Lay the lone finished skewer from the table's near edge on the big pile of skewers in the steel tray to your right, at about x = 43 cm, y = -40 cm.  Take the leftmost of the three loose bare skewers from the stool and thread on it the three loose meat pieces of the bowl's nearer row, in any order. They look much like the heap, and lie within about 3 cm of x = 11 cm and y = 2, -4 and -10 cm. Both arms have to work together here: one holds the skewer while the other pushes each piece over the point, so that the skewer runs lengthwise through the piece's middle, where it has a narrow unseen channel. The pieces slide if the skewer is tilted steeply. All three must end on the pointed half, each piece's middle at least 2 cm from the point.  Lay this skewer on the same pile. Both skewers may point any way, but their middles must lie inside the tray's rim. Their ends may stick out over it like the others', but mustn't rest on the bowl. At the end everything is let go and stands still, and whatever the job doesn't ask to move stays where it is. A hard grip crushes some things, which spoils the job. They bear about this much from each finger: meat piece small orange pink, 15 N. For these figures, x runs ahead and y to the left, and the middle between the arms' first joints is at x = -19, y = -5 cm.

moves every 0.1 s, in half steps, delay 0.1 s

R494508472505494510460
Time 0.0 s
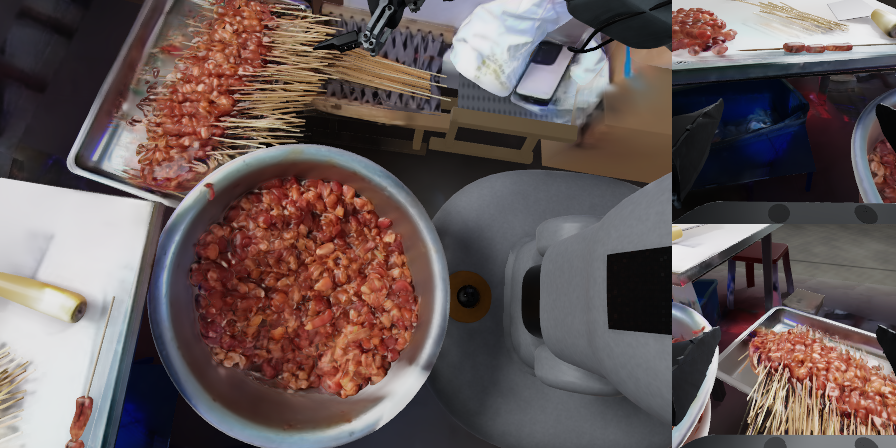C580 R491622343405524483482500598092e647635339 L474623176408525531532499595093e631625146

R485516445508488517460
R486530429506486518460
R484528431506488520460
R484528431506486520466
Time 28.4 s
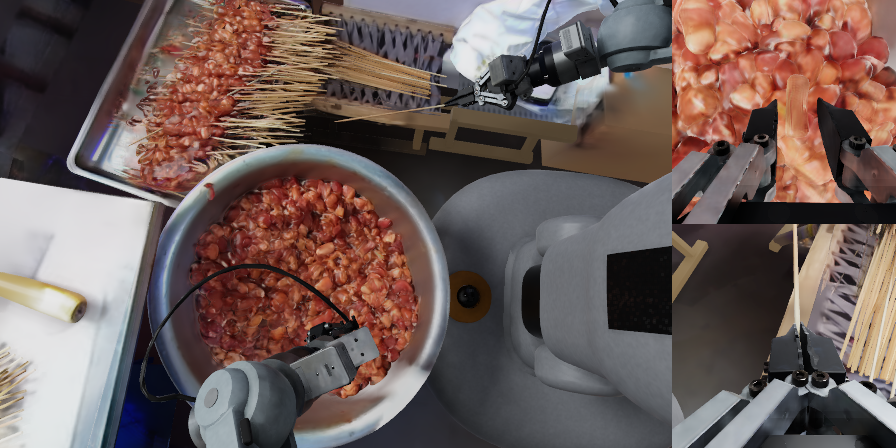C580 R553685343421561493482488598002e679580329 L513680238542589518541499409023e508553164

R482456500515492513499 L498498502500500500495
R482460498517492513499 L496498502500498500495
R473450494526488518499 L498500502500500500495
R467448491528488520499 L498500500500500500495
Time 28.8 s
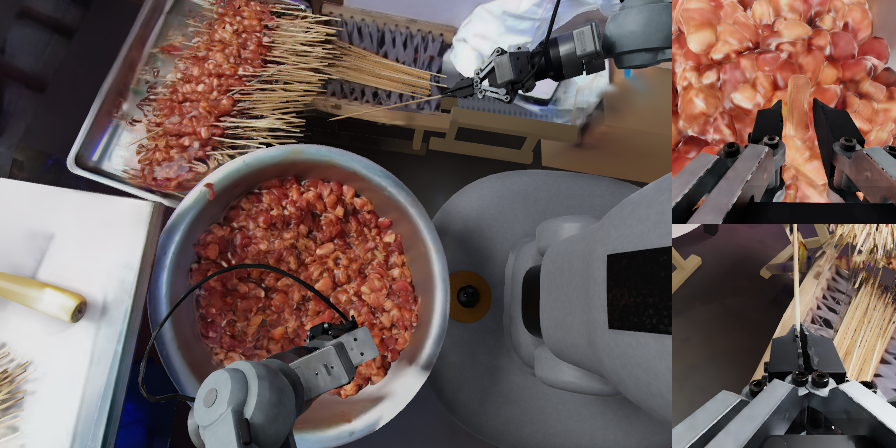C580 R549675343415553494476471593002e680578327 L513680239542589519542499409018e507553164

R465454489528488520499 L500500500500500500495
R463462485530490520499 L502500500500500500495
R462470483530490518499 L502500500500500500495
R462474481530490518499e498530496 L500500500500500500508
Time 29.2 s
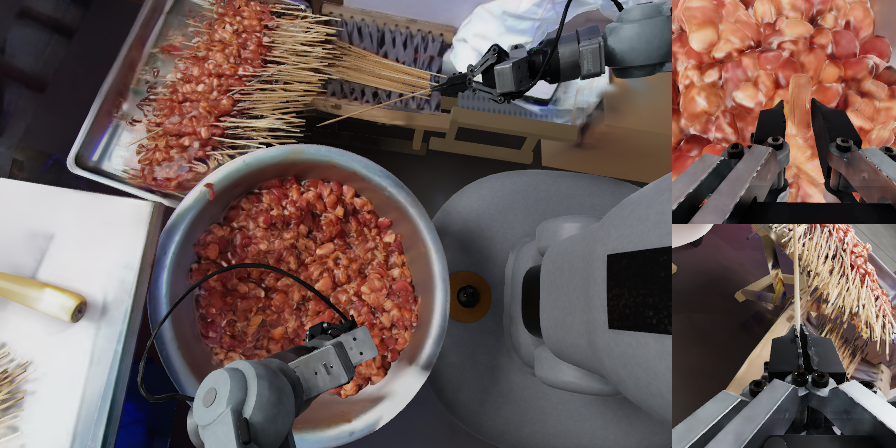C580 R542667341409542497473447581002e681582322 L512680239542589519542499409016e507553164

R460478481530492518499e494532504
R462482475530492518499
R462484477530490518499
R462486481529492516499e491542507 L496472504
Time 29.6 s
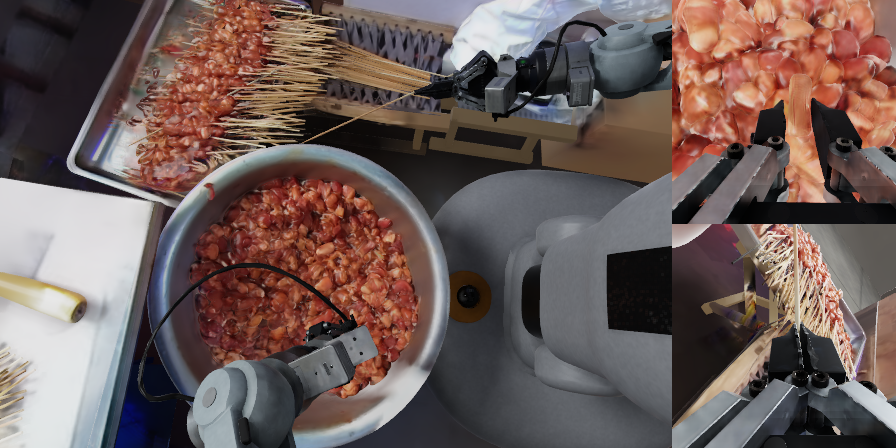C580 R534662337405530499476426563002e680589322 L512680239542589519542499409016e508552164

R462486481531492515499e487538515 L493444511500498500500
R462488477529492516499 L474444530502492500500
R464488481529492516499 L466460543502486500500
R479494490517496511499e489524517 L472480528500492502500
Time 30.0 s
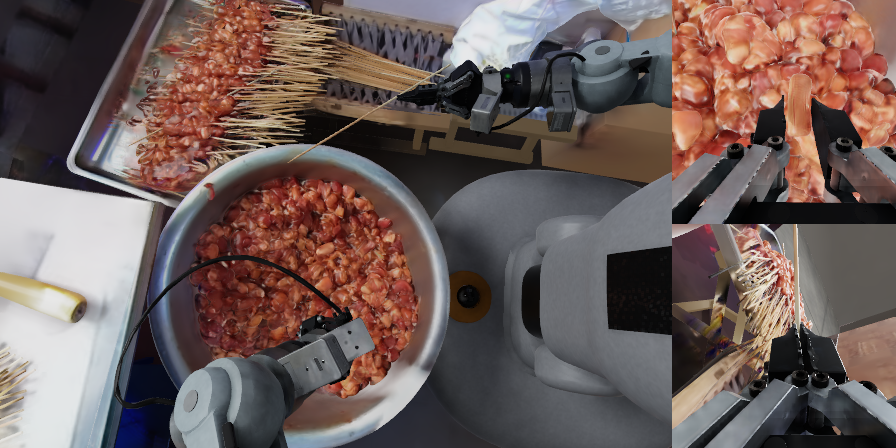C580 R526658332402519498482411542002e678597323 L510671243542588521545499411016e509549164

R479496492517496509499e488522521 L470482529498492502500
R470494482527492512499 L463478539498488500500
R462486481531490515499 L454472550500488500500
R462488481531490515499 L454472550500486500500
